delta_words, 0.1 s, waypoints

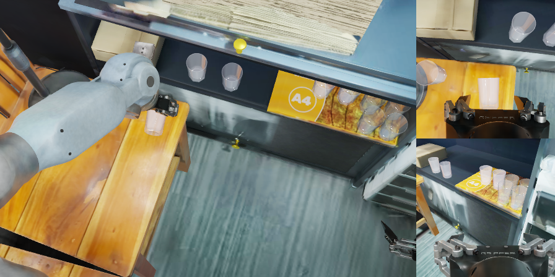R 407 1068 206, -26 60 76, 94 -2 34, 104. L -123 1100 448, 4 98 21, 98 0 -20, 77. Camera 1196, 0 95 33, 100 0 0

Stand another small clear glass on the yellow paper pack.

L left 5 away 1 tipaway 0 open 1
